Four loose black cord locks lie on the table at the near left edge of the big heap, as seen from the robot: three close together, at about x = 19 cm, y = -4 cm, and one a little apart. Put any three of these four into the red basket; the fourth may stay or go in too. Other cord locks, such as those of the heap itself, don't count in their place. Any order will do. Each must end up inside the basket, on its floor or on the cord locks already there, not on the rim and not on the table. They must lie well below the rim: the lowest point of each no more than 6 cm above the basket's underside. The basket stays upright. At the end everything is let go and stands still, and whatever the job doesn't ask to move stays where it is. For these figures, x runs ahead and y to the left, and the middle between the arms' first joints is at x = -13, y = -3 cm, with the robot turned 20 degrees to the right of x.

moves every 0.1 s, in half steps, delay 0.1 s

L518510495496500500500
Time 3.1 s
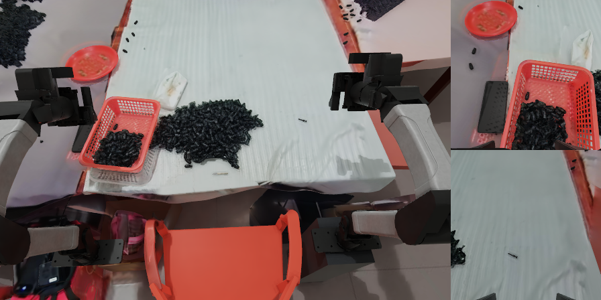C559 R587658387497565576600501504074 L394661374496569572600500506074

L538520492494500500500
L575542482486500499500
L600562473476498497500
L616586462462492498485
L621604454450488499485
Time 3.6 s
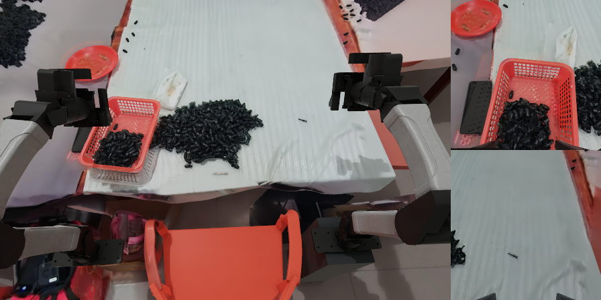C559 R587658387497565576600501504074 L408663373501571570600499500070

L619612448442484501483
L619600448444484501500
L619586452448482501484
L621582452450482499500
L621582450454484502492
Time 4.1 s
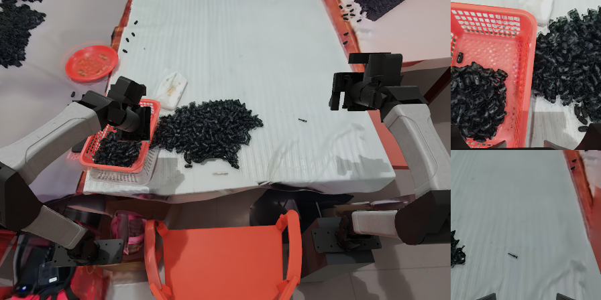C559 R587658387497565576600501504074 L436681367501590544600499501039

L619582448456486502505
L609576450464488500500
L601570455472488501500
L578558462480488501500
L564550469488490501500
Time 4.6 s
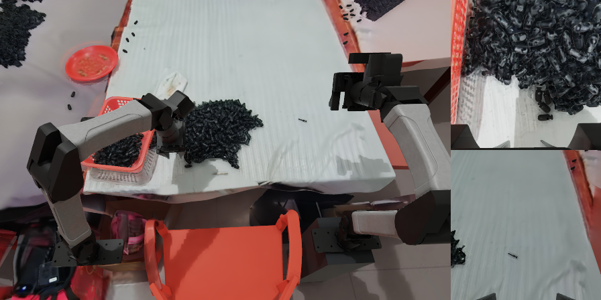C559 R587658387497565576600501504074 L460695360499597525600500504037

L535544480492492502500
L515542491494494502500
L504536498496494502500
L500536498494496502500
L496536494494496504500
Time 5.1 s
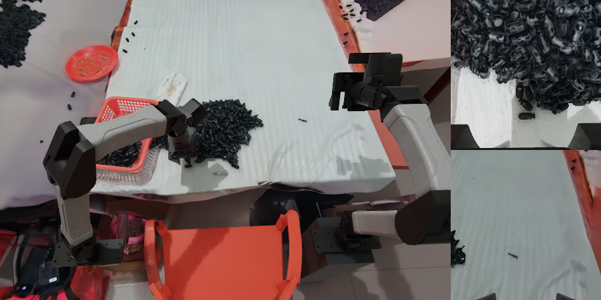C559 R587658387497565576600501504074 L466699358499597523600499507037

L492536492492498504500
L493534490492498506500
L491534487492498506500
L489532487492498506500
L489532485492498506500
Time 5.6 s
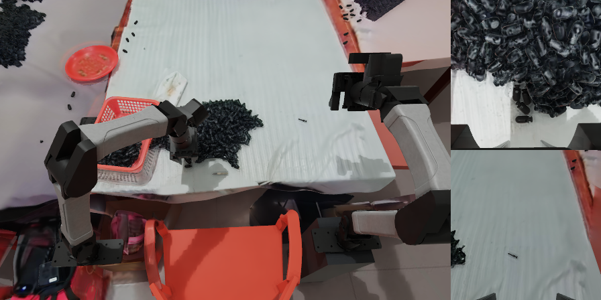C559 R587658387497565576600501504074 L467700359500597524600498507037

L489530485492498506500
L491526487492498506500
L494516492494498504500
L498506496
hold
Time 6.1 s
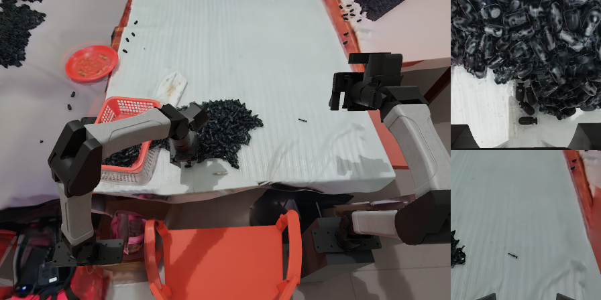C559 R587658387497565576600501504074 L466704358498598521600501508037

hold
hold
hold
hold
hold
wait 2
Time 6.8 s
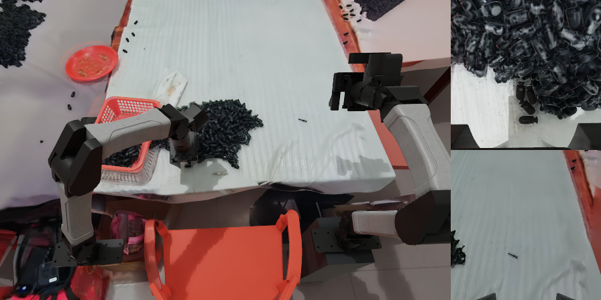C559 R587658387497565576600501504074 L466704357497598520600501508037

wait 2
L505506514
L507510524502496500500
L509512528
L509512526
L509508521
L511508521504498496500
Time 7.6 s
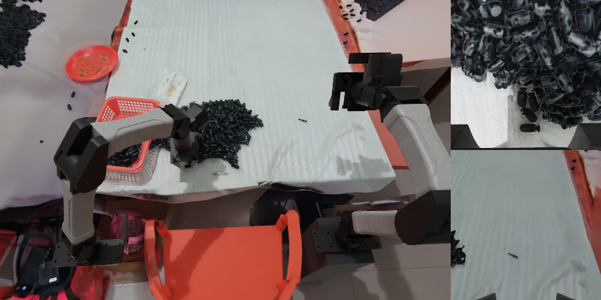C559 R587658387497565576600501504074 L466707359495598518600503509037

L511512521504498496500
L511516521504498496500
L509518521504500496500
L511516519506500496500
L509516517504500496500
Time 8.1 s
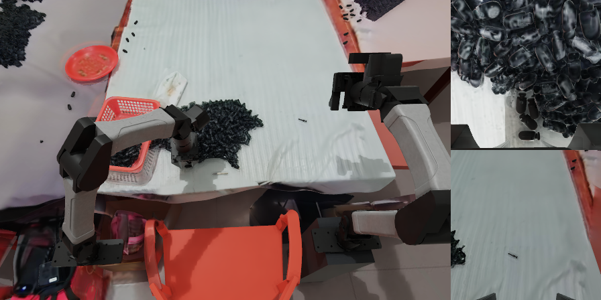C559 R587658387497565576600501504074 L466709360495598518599503510037

L505514512
L504512508
L502510506
L502508506
L502508506
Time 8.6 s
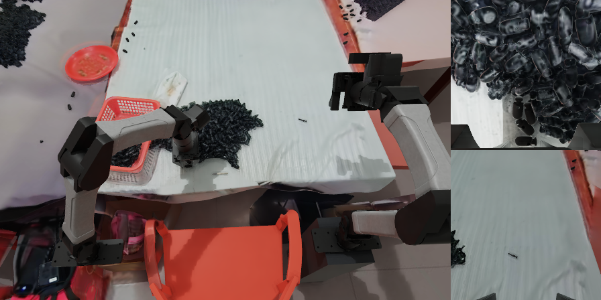C559 R587658387497565576600501504074 L467710361496598519599502510037

L502508504
L502508504
L500506502
hold
hold
hold
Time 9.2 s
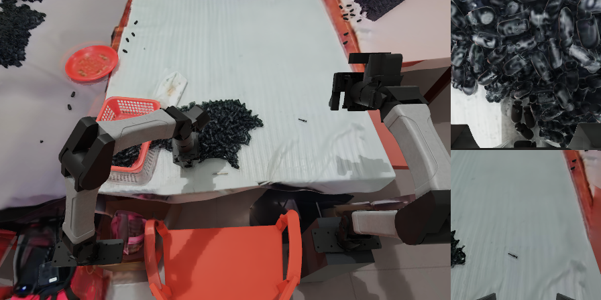C559 R587658387497565576600501504074 L467711362497598520599501511037

hold
L500500500500500500464
L500500500500500500464
L500500500500500500476
L500500500500500500477
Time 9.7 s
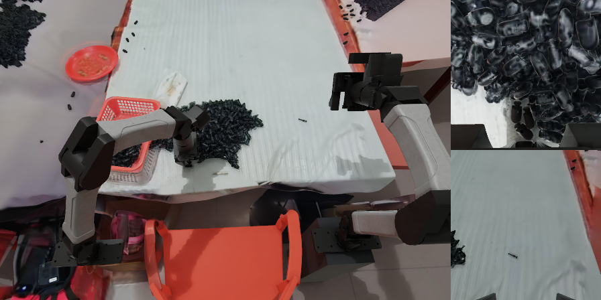C559 R587658387497565576600501504074 L467711362497598520599501511023

L500500500500500500477
L500500500500500500477
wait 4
L500470494
L499442490
L477402511506508500490
L460362538512514497490
L434340573522522493490
L413334596526528491490
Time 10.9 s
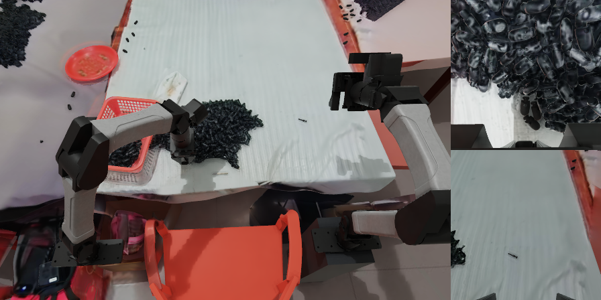C559 R587658387497565576600501504074 L463703364496598519600503507023

L394358603528534495490
L386386602528542497490
L381424600526546501490
L380444606528548499490
L388466614530546498490
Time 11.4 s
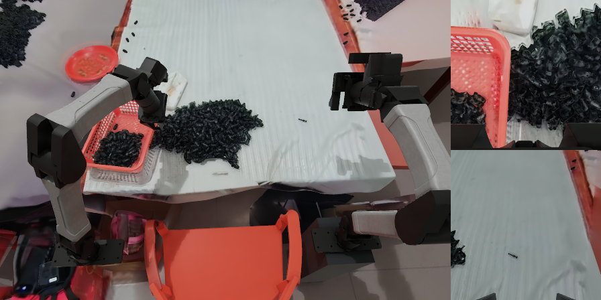C559 R587658387497565576600501504074 L440685385503595533600500493023

L397480621532546496490
L428522604528538495490
L455566586522532497490
L487594553514524497490
L507604528508520498490
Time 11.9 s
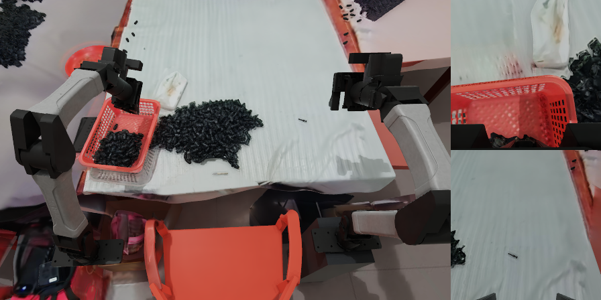C559 R587658387497565576600501504074 L418690403511590543597499477023

L515584521510512499490
L515558525514508497490
L514532529516506497490
L513518529514504497490
L513506523510504499490
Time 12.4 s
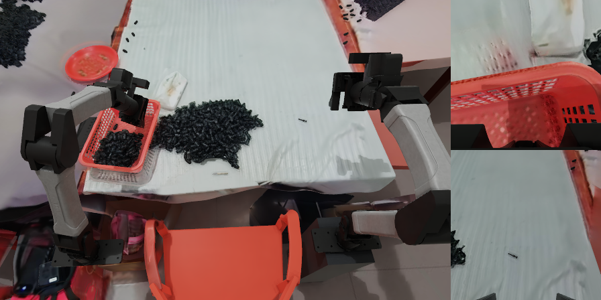C559 R587658387497565576600501504074 L418708403514590542596499471023

L511502517508502498490
L509500511506502498514
L510500507504502498511
L508500502502502500511
L510498503
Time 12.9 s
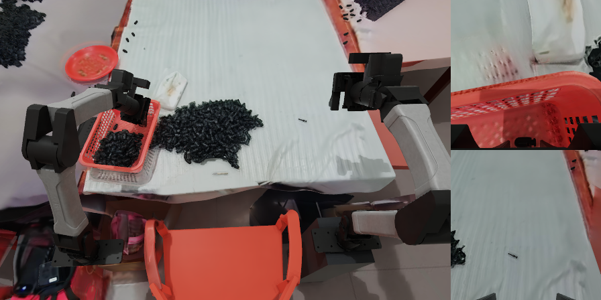C559 R587658387497565576600501504074 L419709405514588545596499471035

L506500502
L506500500
L506500500
L504500500
hold
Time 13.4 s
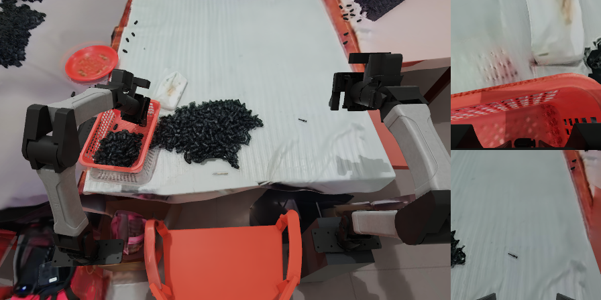C559 R587658387497565576600501504074 L419709406515588546596499471033

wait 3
L502470498
L504442496
L511394491498496500500
L517350489500490500500
L544336462494474498500
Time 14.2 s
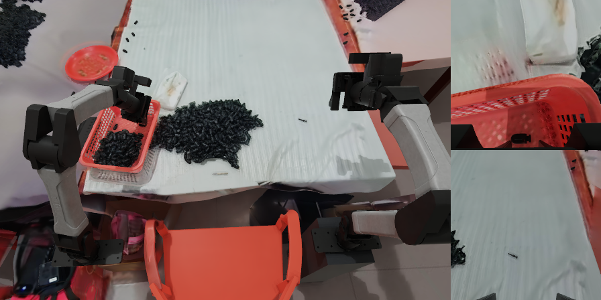C559 R587658387497565576600501504074 L421704405515589543595499470033

L568342427488458497500
L596388387478442497495
L609434362470430498495
L610482354464418498492
L602508359464410500500
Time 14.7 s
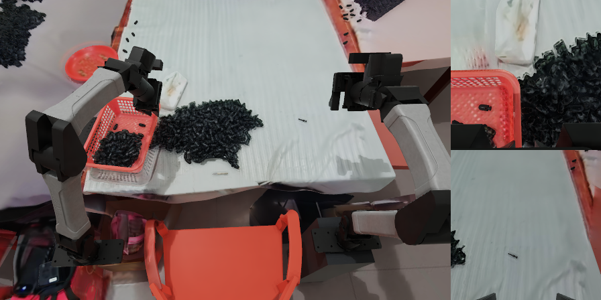C559 R587658387497565576600501504074 L441684393507592539599496490026

L591534377470410500493
L588560390474412503500
L575580410480426503500
L562590421484440503500
L537586448490458503500
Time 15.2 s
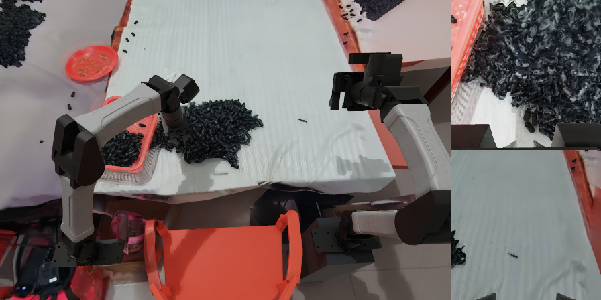C559 R587658387497565576600501504074 L463693369493597521595500530019

L523572479500470500500
L514550503506480498500
L507536514508486496500
L503522518508488496500
L501516514506492496500
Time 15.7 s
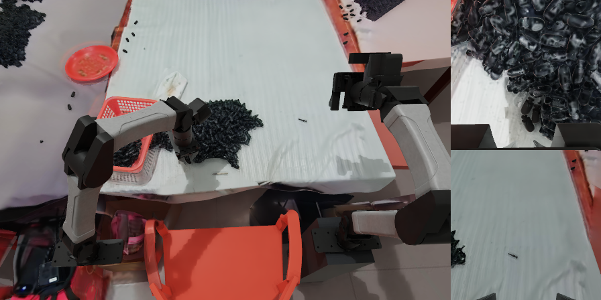C559 R587658387497565576600501504074 L467706363489598516591503542019

L499512512504492498500
L497508510502494500500
L496506508502494500500
L494504506502494500500
L494500506502494500500
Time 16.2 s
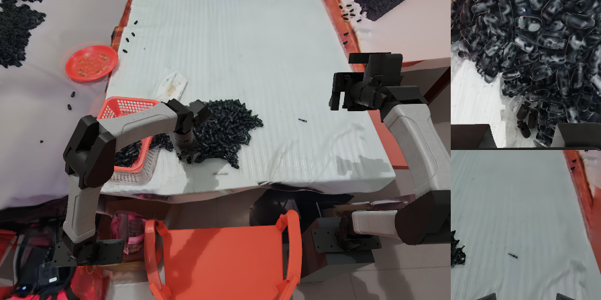C559 R587658387497565576600501504074 L468708364490598517590502543019

L494500506502494500500
L494498506502494500500
L494498504
L494498502
L496498502
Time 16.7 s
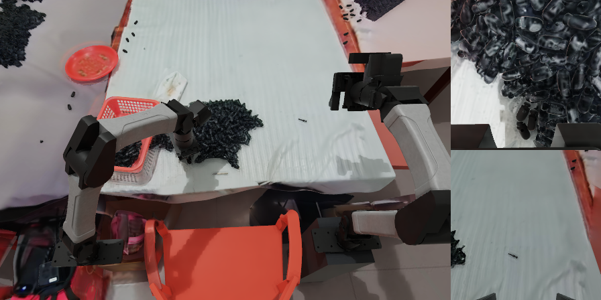C559 R587658387497565576600501504074 L468708364490598518590502544019

L498494504
L500494504
L500494504
L500494504
L500494504
L500494502
L502494502
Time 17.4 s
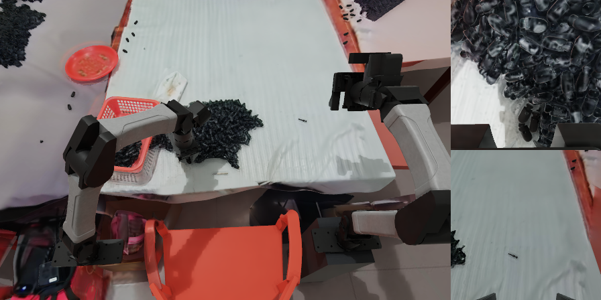C559 R587658387497565576600501504074 L467709364489598518589502545019

L502494500
L502494500
L502498502
L502502502
L502508502
L502514502
L500520500
L498520498
L498516498
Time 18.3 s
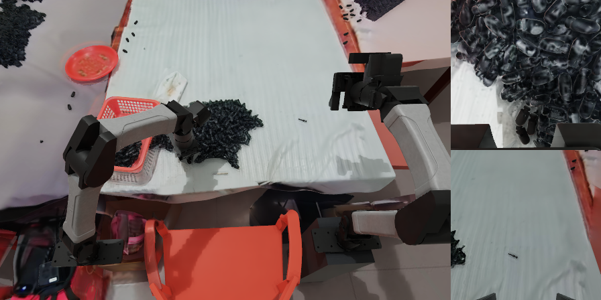C559 R587658387497565576600501504074 L468710365490598519589501545019

L500512498
L500512498
L500512498
L500512498
L498512498
L498512498
L500512498
L498510498
L500510496
L500510498
L498510498
L498510496
L500510498
L498510498
L500510498
L498510498
L498506496498508502500
L498504496498514502500
L498504496498520502500
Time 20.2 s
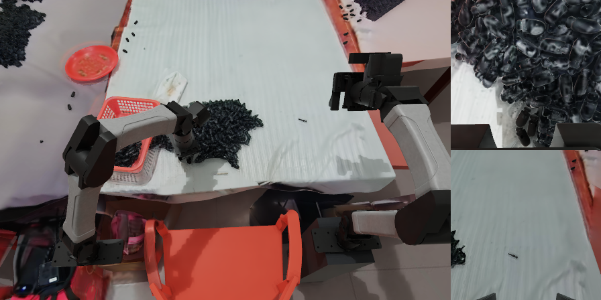C559 R587658387497565576600501504074 L468710365490598519590500544019

L498504496498524502500
L498508494498518502500
L498510494498512502500
L498510494498506502500
L498510494
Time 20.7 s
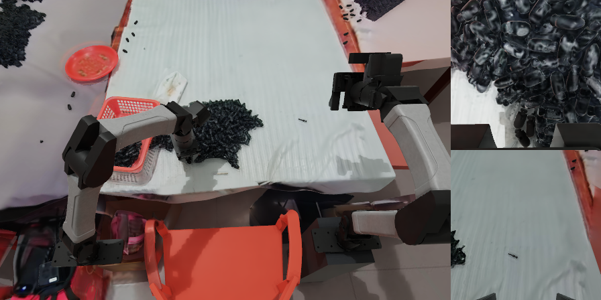C559 R587658387497565576600501504074 L467710365492598520594500535019

L498510494
L498510494
L498510494
L498510494
L498510494
L498510492
L498510492
L498510492
L498510494
L498510494
L498510494
L501492488
L503472484
L503452480
L503430478
L507432484
L511440489
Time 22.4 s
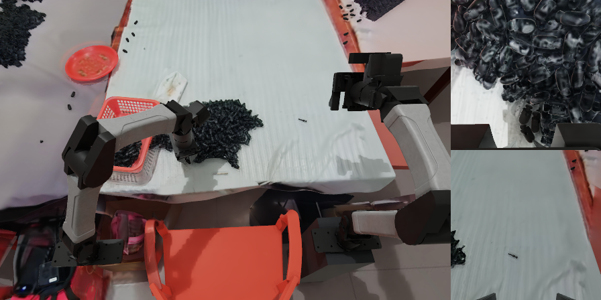C559 R587658387497565576600501504074 L466708364490598518594503535019

L506456496502504496500
L500466504500506496500
L502476506502506496500
L506484504502506496500
L506488504
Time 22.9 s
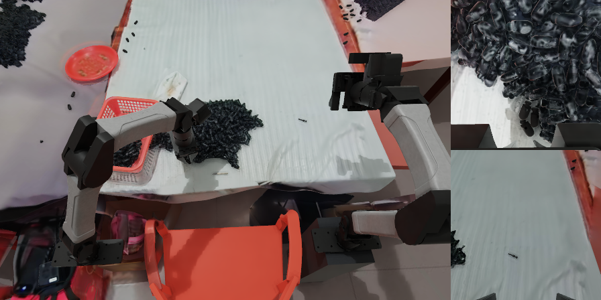C559 R587658387497565576600501504074 L467707364490598518594503533019

L506492502
L502492500
L500494498
L500492496
L500490496
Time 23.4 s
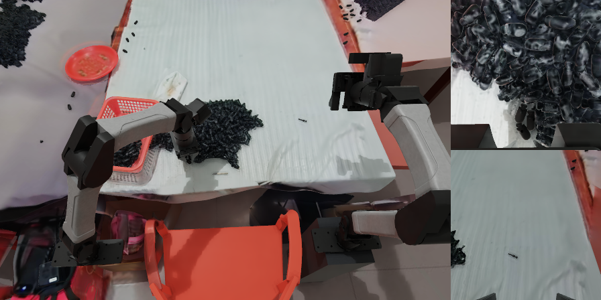C559 R587658387497565576600501504074 L467707365492598520595502533019

L500488496
L500488496
L500488496
L500488496
L500488496
L500488498
L500488500
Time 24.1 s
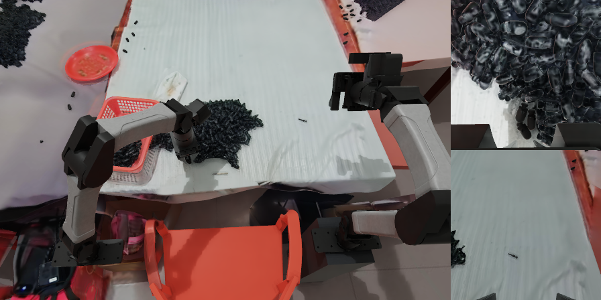C559 R587658387497565576600501504074 L467707364492598519595502532019

L502488502
L504488504
L504490506
L504492504
L502494504
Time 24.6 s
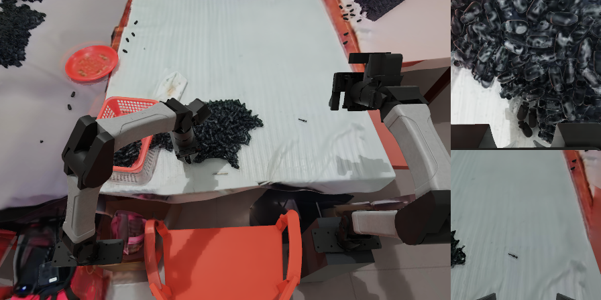C559 R587658387497565576600501504074 L467707364491598518595503532019

L502494502
L502496502
hold
hold
hold
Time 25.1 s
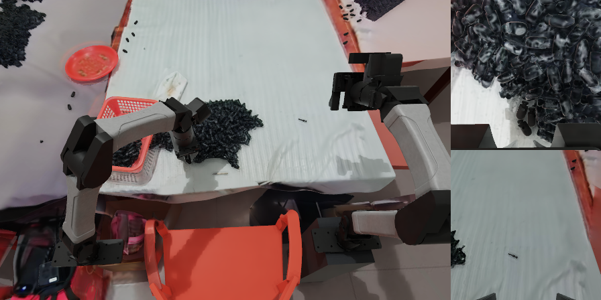C559 R587658387497565576600501504074 L467706364492598519595502532019

hold
L500506502
L502510502
L502514502
L500518500
L500518500
L496518498
L494518496
L494518494
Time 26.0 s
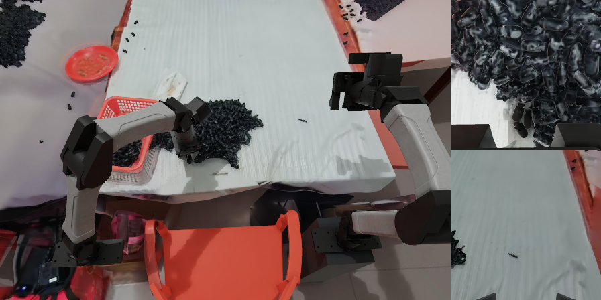C559 R587658387497565576600501504074 L468706365493598520595500532019

L494518494
L492518492
L492518492
L492514494
L496508496
L500506500
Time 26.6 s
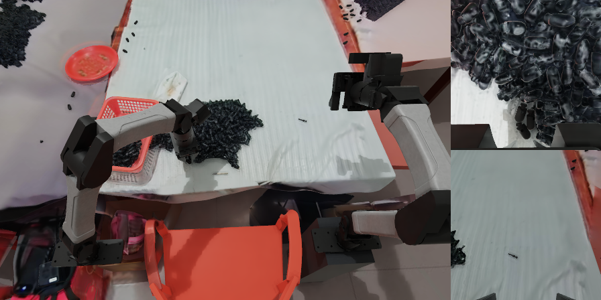C559 R587658387497565576600501504074 L467707364493598520595501532019

L500506500
L500506500
L500506500
L500506500
L500504500
L500504500
L500504500
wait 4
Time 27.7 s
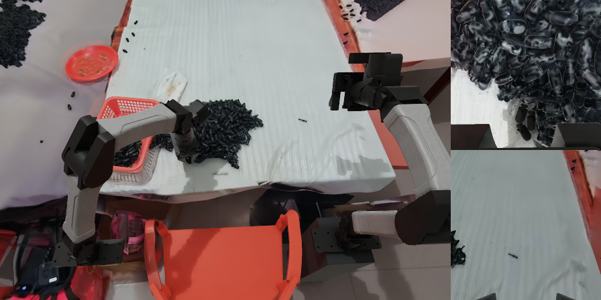C559 R587658387497565576600501504074 L467708364492598519595502532019

hold
L500502500
L500504500
L500510500
L500516500
L500522500
L498524498
L496520496
L496512496
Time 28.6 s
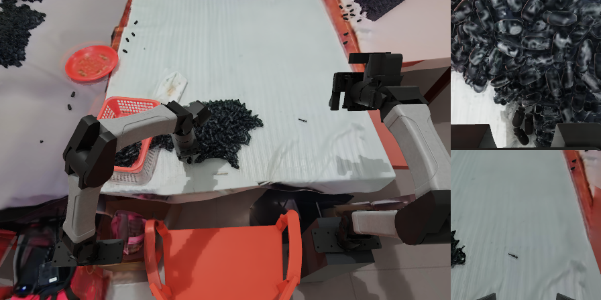C559 R587658387497565576600501504074 L468710365493598520595501532019

L496510496
L496510494
L496510496
L496510494
L496510494
L494510494
L494510494
L496508494
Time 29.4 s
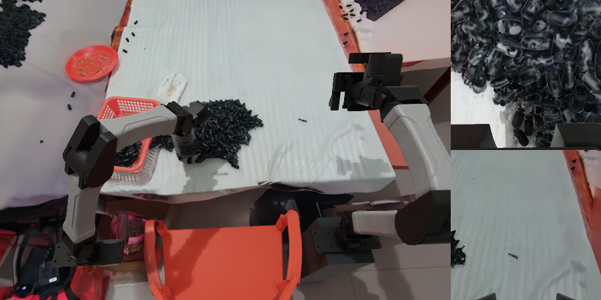C559 R587658387497565576600501504074 L468710365493598520595500532019

L496508496
L494508494
L496508494
L494510494498498502481
L494508496498498502481
L496508494498500502491
L496506496498500502491
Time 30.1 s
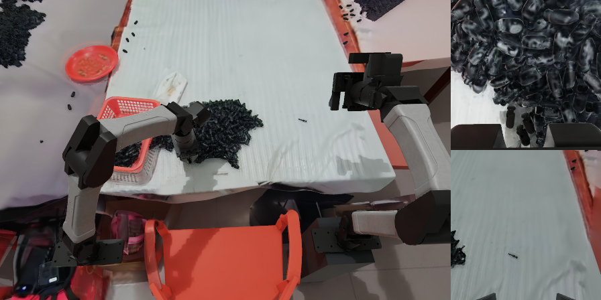C559 R587658387497565576600501504074 L468710365493598520595500532010

L496506496498500502491
L496506496
L496506496
L496508496
L496506496
L496508496
L496508496
L496506496
L496508496
L496508496
L496508496
L496506496
L496508496
L496508496
L496480492
L497454488
L472418507502502502491
L445386525506506502492
L415368560516510501500
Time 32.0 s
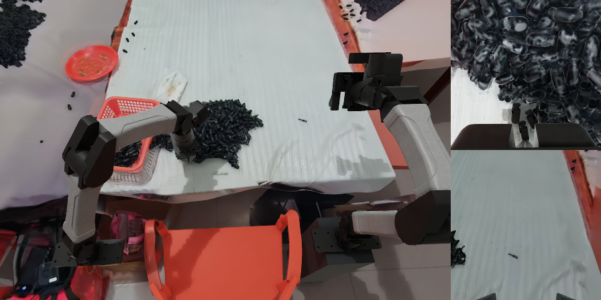C559 R587658387497565576600501504074 L466708364491598518595503531000

L393356584522512501500
L379366598528518501500
L500500500500500500500
L500500500500500500500
L523510483
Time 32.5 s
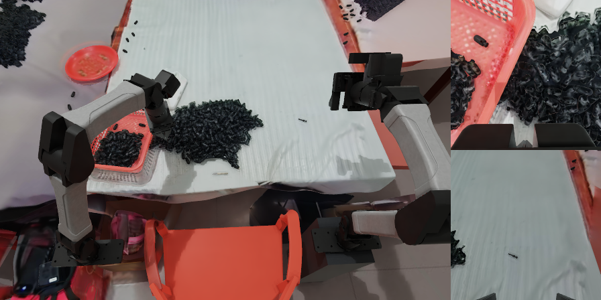C559 R587658387497565576600501504074 L448693378491596526595500532000

L508490498
L498480508
L500478508
L502478506
L502478506
